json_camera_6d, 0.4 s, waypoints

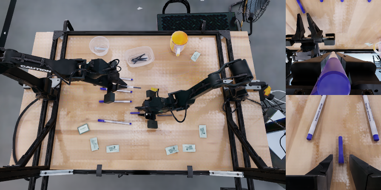R -12 83 974, -76 22 61, -3 -95 31, 21. L -81 -40 874, 76 21 61, 1 -95 30, 8. Camera 972, -1 -31 -95
{"right": {"position": [-0.012, 0.083, 0.974], "rotation": [-0.648, -0.220, -0.729, -0.028, -0.950, 0.311], "gripper": 0.021}, "left": {"position": [-0.081, -0.040, 0.874], "rotation": [-0.644, 0.223, 0.731, 0.014, -0.953, 0.303], "gripper": 0.008}}

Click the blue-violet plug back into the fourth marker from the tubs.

{"right": {"position": [-0.012, 0.087, 0.988], "rotation": [-0.650, -0.221, -0.727, -0.025, -0.950, 0.311], "gripper": 0.020}, "left": {"position": [-0.081, -0.040, 0.874], "rotation": [-0.644, 0.223, 0.731, 0.014, -0.953, 0.303], "gripper": 0.000}}
